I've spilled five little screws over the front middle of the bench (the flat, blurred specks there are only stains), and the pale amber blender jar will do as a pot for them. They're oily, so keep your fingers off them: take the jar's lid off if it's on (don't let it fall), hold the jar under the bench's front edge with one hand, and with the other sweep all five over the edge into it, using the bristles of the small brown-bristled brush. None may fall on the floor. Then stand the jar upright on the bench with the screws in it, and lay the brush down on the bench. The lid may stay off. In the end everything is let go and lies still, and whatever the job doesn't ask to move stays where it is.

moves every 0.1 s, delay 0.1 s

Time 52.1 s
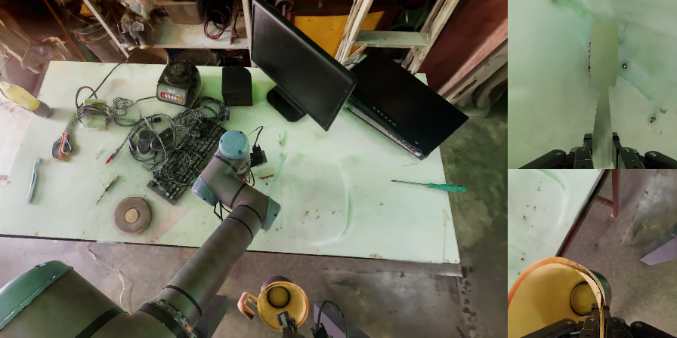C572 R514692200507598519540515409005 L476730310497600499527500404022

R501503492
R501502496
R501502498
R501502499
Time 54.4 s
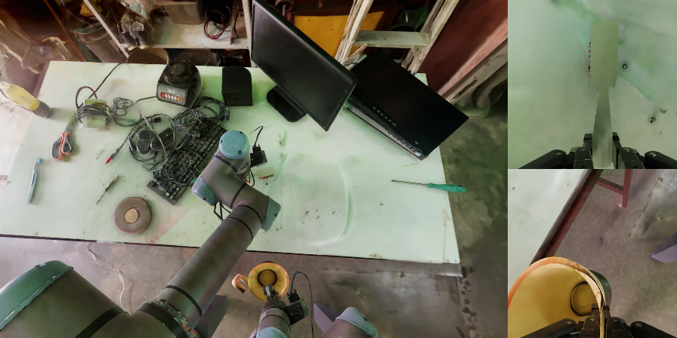C572 R506734213507598519540515410005 L476730310497600499527500404022

R515577498
R518569494
R519560491
R519551489
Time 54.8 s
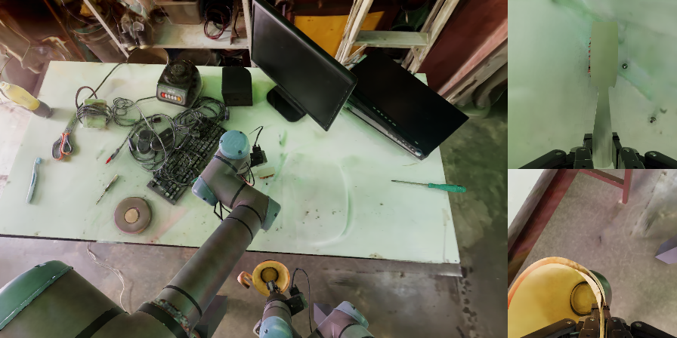C572 R510752212507598519540515410005 L476730310497600499527500404022

R518541489
R515532490
R511522492
R507514495
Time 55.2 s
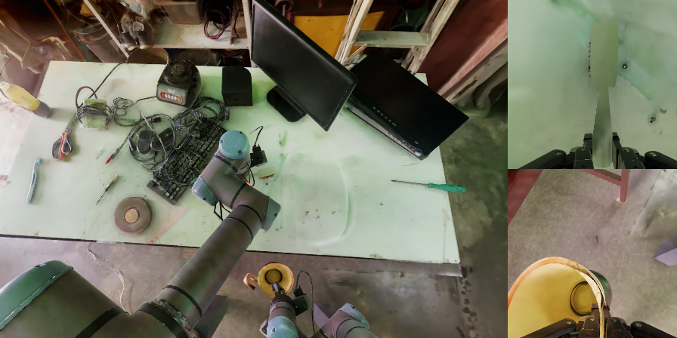C572 R514762210507598519540515410005 L476730310497600499527500404022

R504508497
R502504498
R501502499
hold
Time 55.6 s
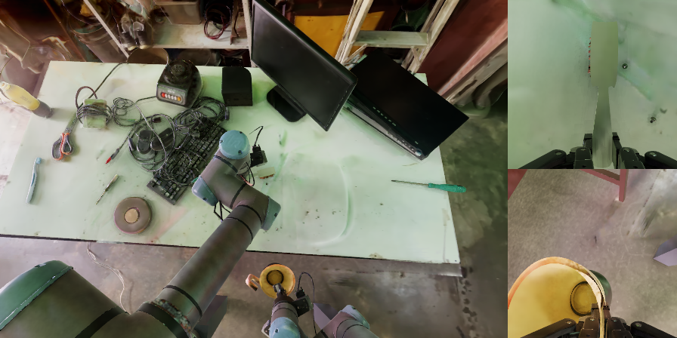C572 R515764209507598519540515410005 L476730310497600499527500404022

hold
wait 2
R500500506 L500504501
R501500512 L499508501
R501500517 L499512502500501500490
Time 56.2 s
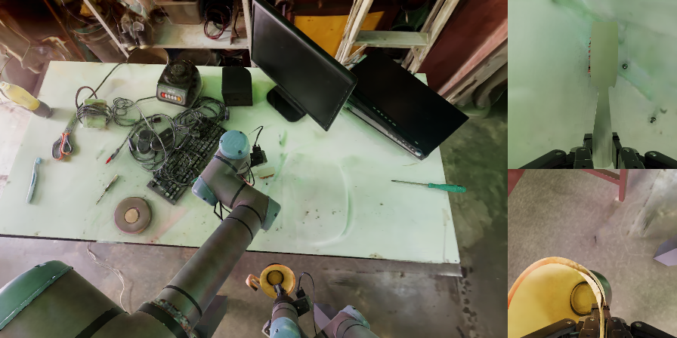C572 R515764210507598519541515410005 L476730310497600499527500404022

R501500521 L498515501
R501500522 L497517501500502500490
R501500523 L497518501
R501500524 L499514495
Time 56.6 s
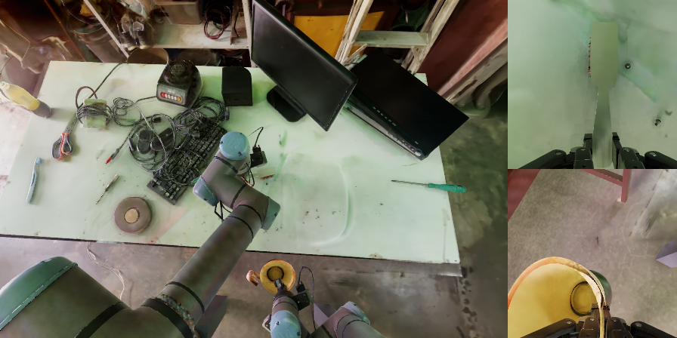C572 R515764214507598519541515410005 L476733311497600499526500403022

R501500524 L501510489
R501499524 L502506483
R501499524 L505504479
R501499524 L506501478
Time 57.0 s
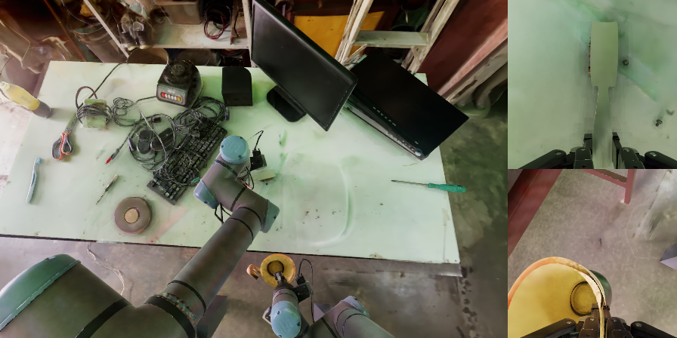C572 R516764220507598519541515410005 L476735308497600499525500403022

R501500524 L506501477
R501500519 L506500476
R501500513 L506500476
R500500508 L506500476
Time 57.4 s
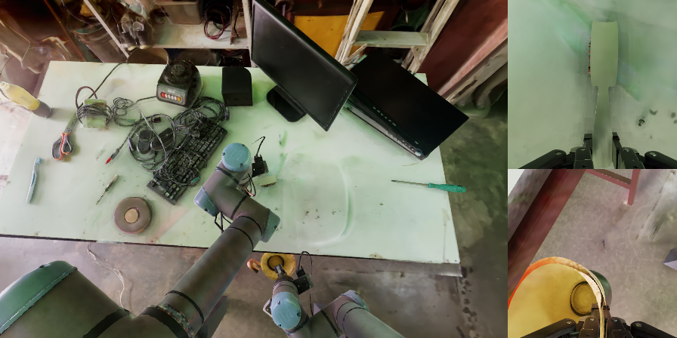C572 R516764225507598519541515410005 L478735303497600499525500403022

R500500504 L506500476
L506500476
L506500476
L506500476
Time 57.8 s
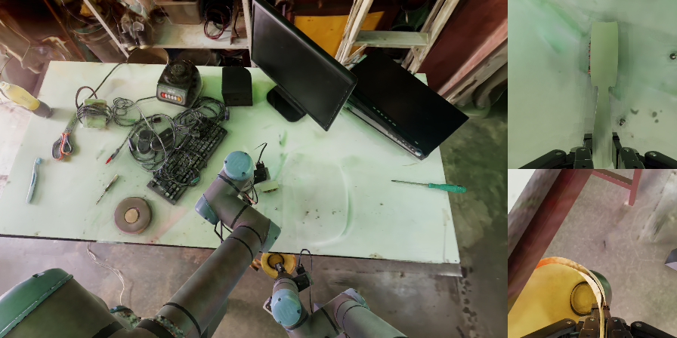C572 R516764226507598519541515410005 L479735297497600499525500403022

L506500476
L506500476500501500490
L506500476
L506500476500502500490
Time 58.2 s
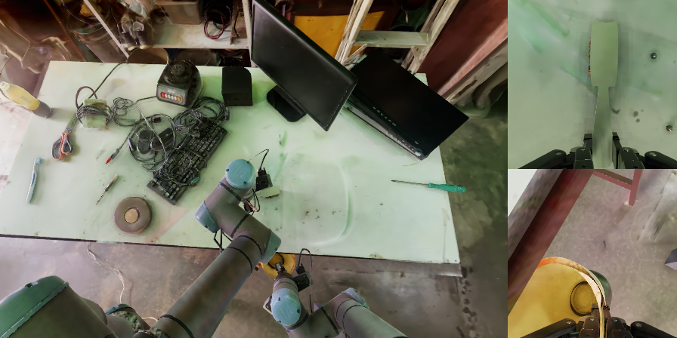C572 R516764226507598519541515410005 L480735291497600499525500403022

L506500476500503500490
L505500476500504500490
L505500475500505500490
L505500475500505500490
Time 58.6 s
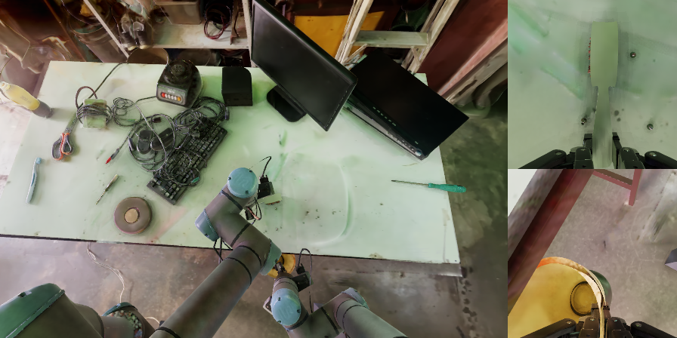C572 R516764226507598519541514410005 L482735286497600499523500403022

L505500475500505500490
L505500475500505500490
L504500476500505500490
L504500476500505500490
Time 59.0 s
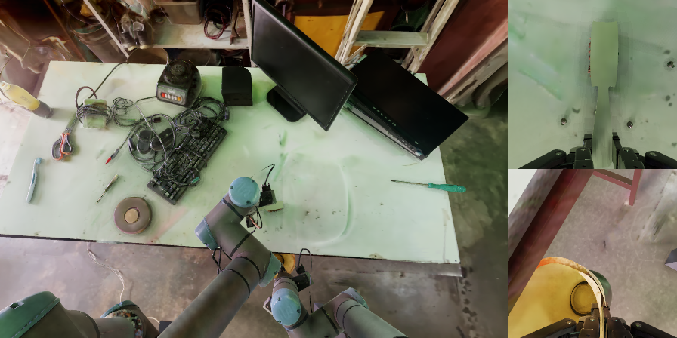C572 R516764226507598519541514410005 L483735280497600499519500402022

L503500476500505500490
L503500476500505500490
L503500475500505500490
L503500475500505500490
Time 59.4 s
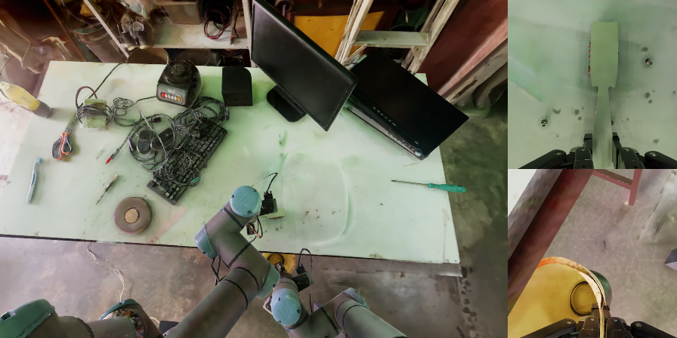C572 R516764226507598519540515410005 L484735274497600500515500401022

L503500475500505500490
L503500475500505500490
L502501476500505500490
L502500476500505500490
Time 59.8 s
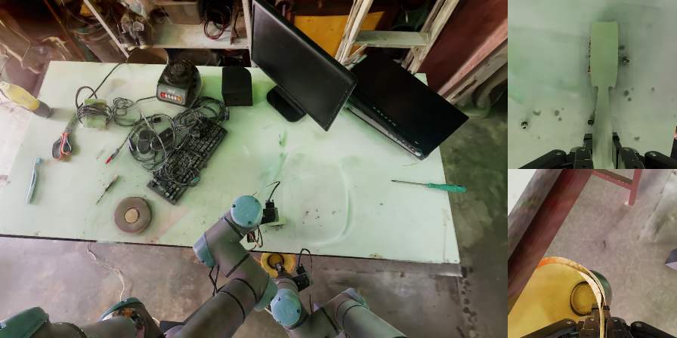C572 R516764226507598519541515410005 L484735268497600500510500401022

L502500476500505500490
L501500475500504500490
L501500475500504500490
L501500475500503500490
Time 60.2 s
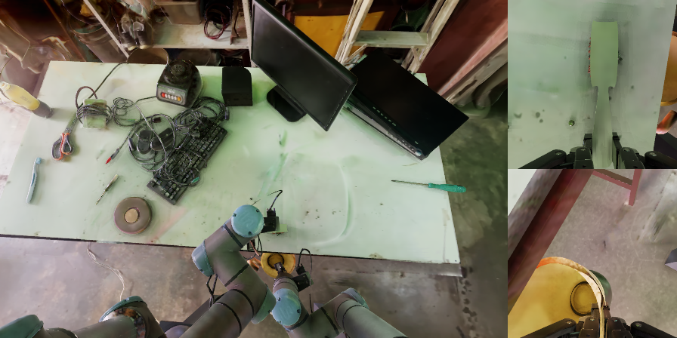C572 R516764226507598519541515410005 L485735263497600500507500400022

L501501475500503500490
L501501475
L501501475500503500490
L500500475
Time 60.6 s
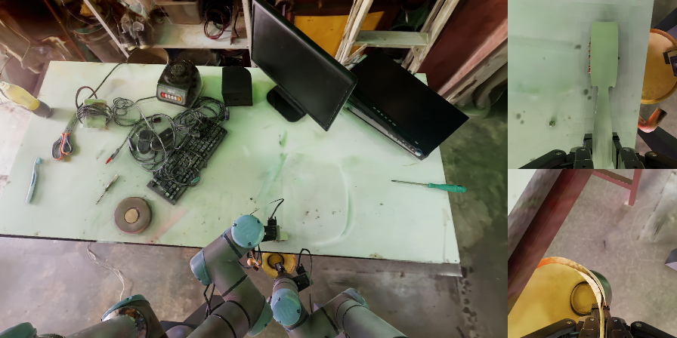C572 R516764226507598519541515410005 L485735257497600500504500400022

L500500476500503501490
L500500481
L500500482
L499501483499502500490
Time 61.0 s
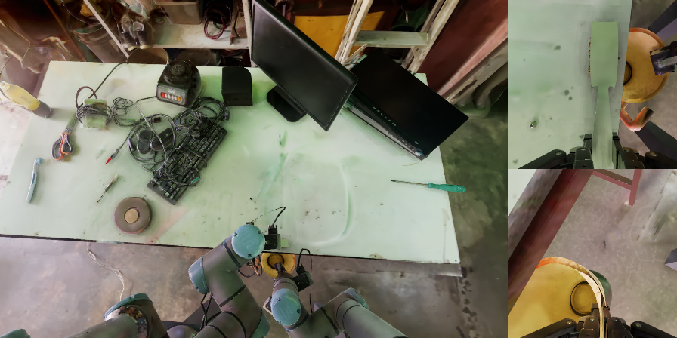C572 R516764226507598519541515410005 L485735252497600500502500400022

L499501484
L499501485
L499501485500502500490
L500500486
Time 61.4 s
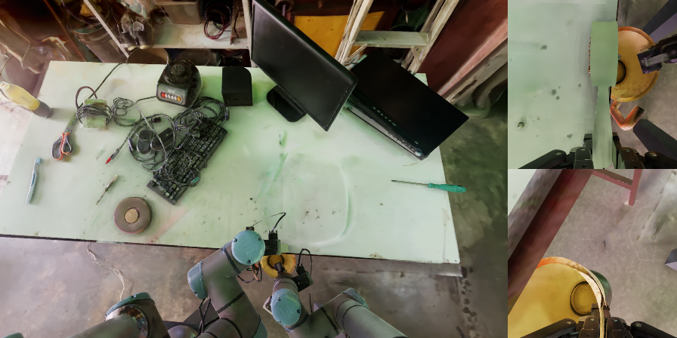C572 R516764226507598519541515410005 L485735248497600500501500400022

L500500487
L500498490
L499496493
L499494496
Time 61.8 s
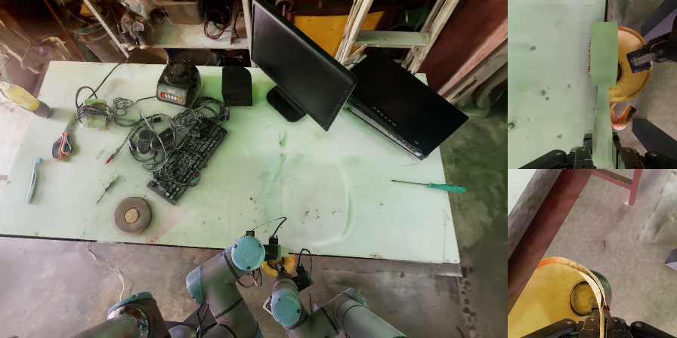C572 R516764226507598519541515410005 L485735245497600500500500400022

L499494497
L499494498
L499494499
L500494500
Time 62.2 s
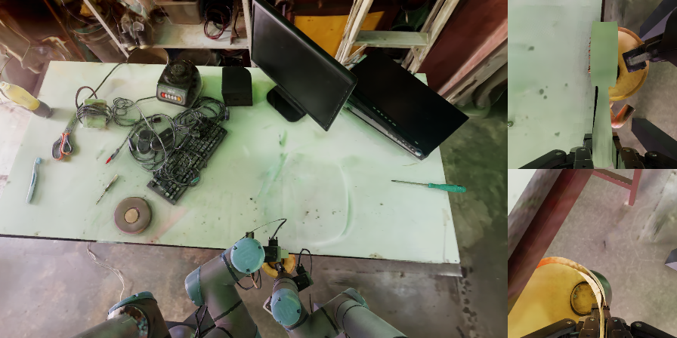C572 R516764226507598519541515410005 L485734245497600500500500400022

L500494500
L500495500
L500495500
L500496500
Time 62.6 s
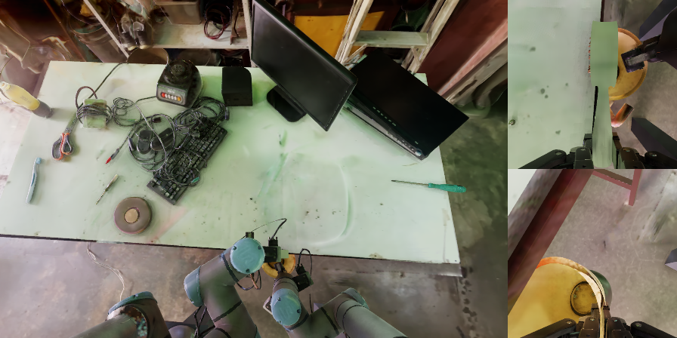C572 R516764226507598519541515410005 L485732245497600500500500400022

L500496500
L501496500
L501496500
L501495500
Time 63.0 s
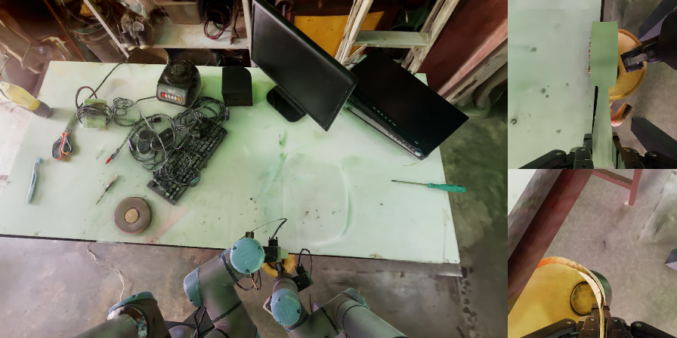C572 R516764226507598519541515410005 L485732245497600500500500400022

L500495500
L500495500
L500495500
L500496500
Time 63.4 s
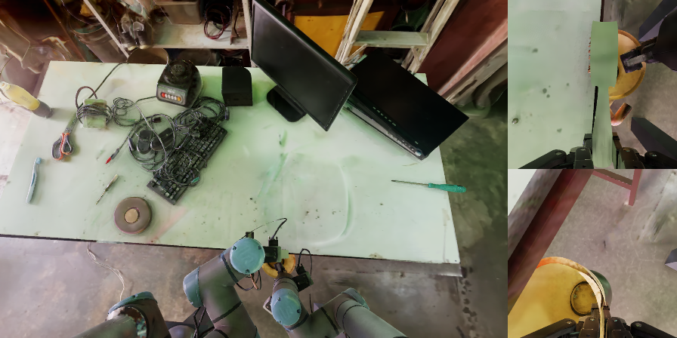C572 R516764226507598519541515410005 L485730245497600500500500400022

L500497500
L500498500
hold
hold
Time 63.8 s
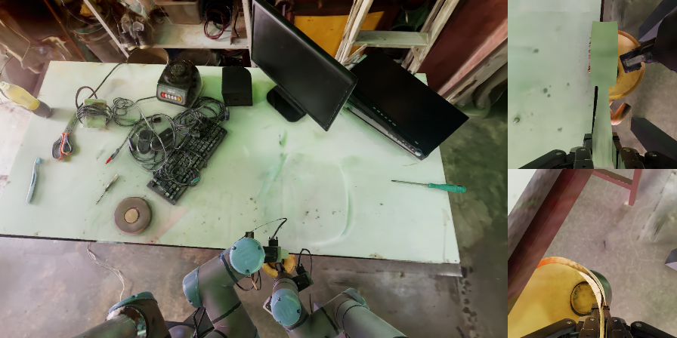C572 R516764226507598519541515410005 L485730245497600500500500400022

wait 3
L500499507
L497497526500497500490
L491496554500495500490
L480496585500492500490
L464497611500490500490
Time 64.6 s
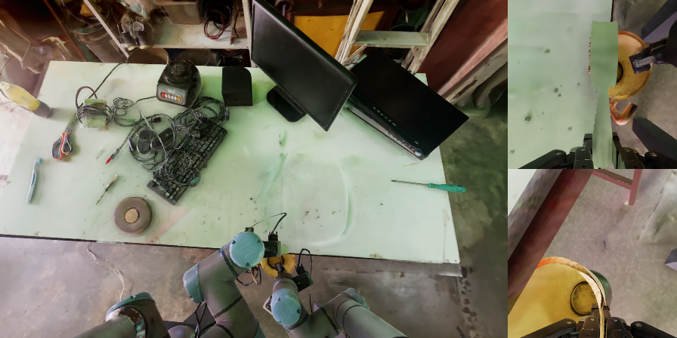C572 R516764226507598519541515410005 L484729252497600500502500400022

L447500628500488500490
L452501602499491500490
L442504600499491500490
L439506588499492500490
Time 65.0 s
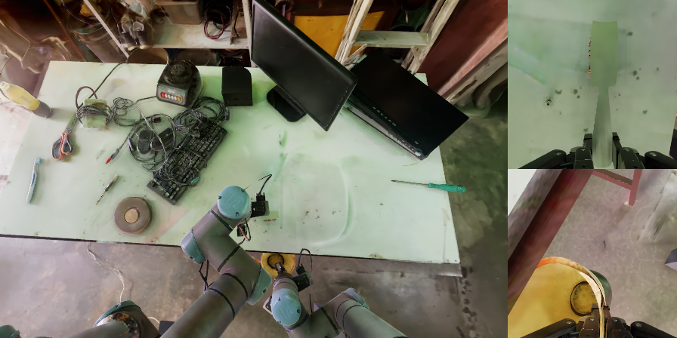C572 R516764226507598519541515410005 L474728280497600500511500401022

L445507573500493500490
L458506551500495500490
L473505531500497500490
L484503516
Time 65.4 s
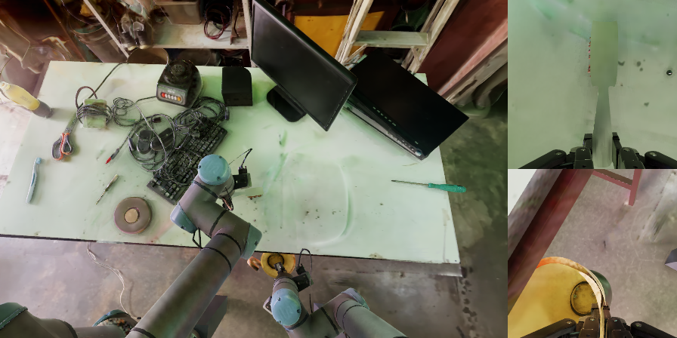C572 R516764226507598519541515410005 L463729296497600500516500401022

L492502508
L496502503
L498502501
hold
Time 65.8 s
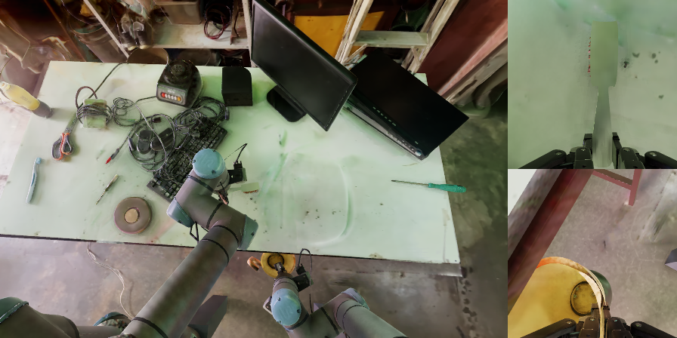C572 R516764226507598519541515410005 L460730298497600500517500401022

hold
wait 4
R494500500 L501503499
R488500501 L501507500
R483500501 L500510500
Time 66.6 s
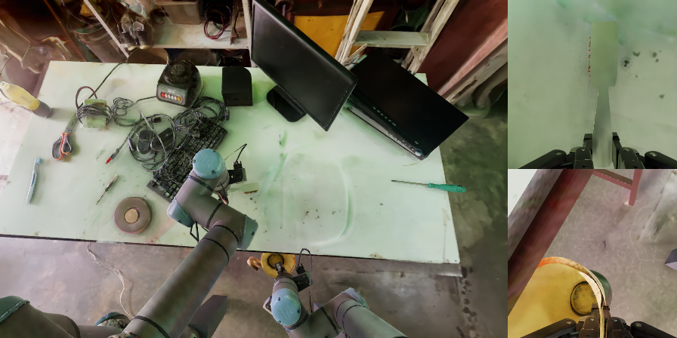C572 R515764226506598519541515410005 L461730298497600499517500401022

R480500501 L500513500
R478501500 L499515500
R477501500 L499516500
R478501500 L500513494
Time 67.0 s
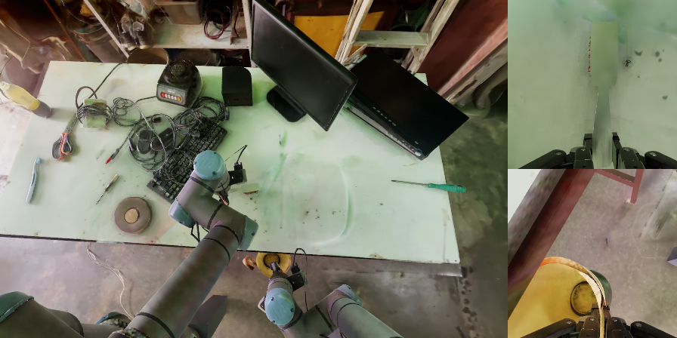C572 R510764227506598519540515410005 L461733298497600500517500401022

R479501500 L501509489
R482501500 L502505483
R485501500 L503503480
R487501500 L504500479
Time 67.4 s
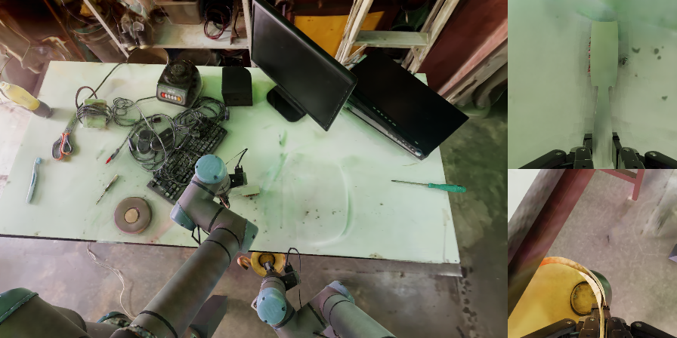C572 R505764227506598519540515410005 L461736295497600499517500401022

R488501499 L504500478
R488502499 L504499477
R489502499 L504499477
R490502500 L504499477
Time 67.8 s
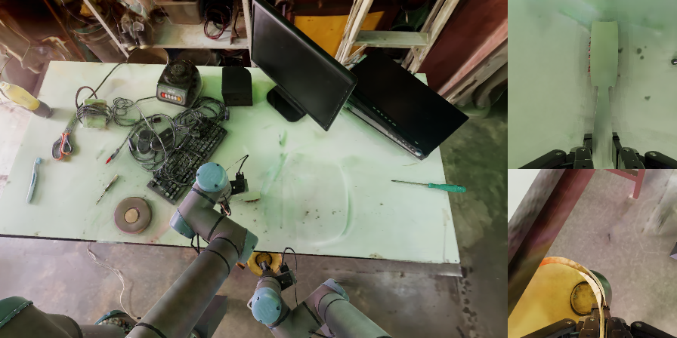C572 R502764227506598519540515410005 L462736290497600499517500401022

R491501500 L503499477
R492501500 L503499477
R493501499 L503499477500501500490
R494501499 L504499476
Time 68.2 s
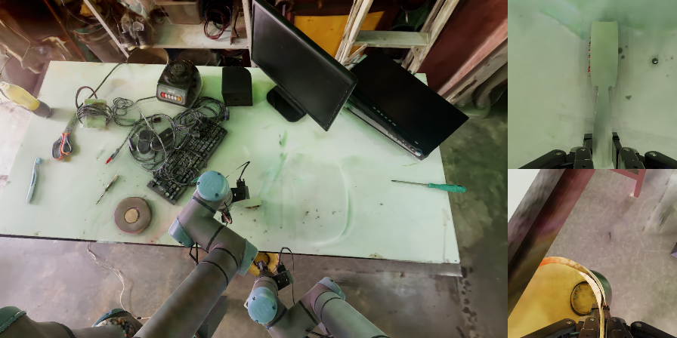C572 R500764227506598519540515410005 L463736284497600499516500401022

R495502499 L504499476
R495502499 L504499476
R495502499 L503500477
R495501500 L503500477500502500490
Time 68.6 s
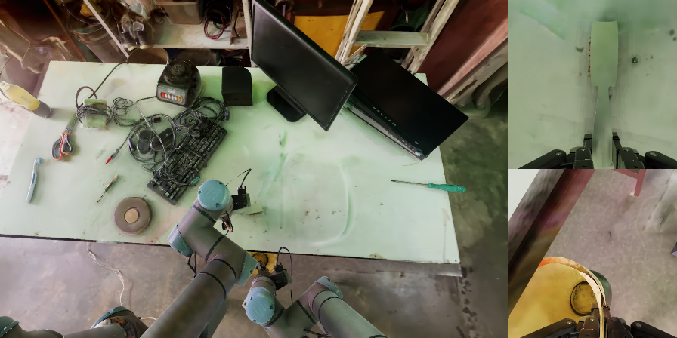C572 R499764227506598519540515410005 L464735278497600499516500401022

R495501500 L503500477
R495501500 L503499477
R495501499 L503499477500502500490
R497502499 L503499477
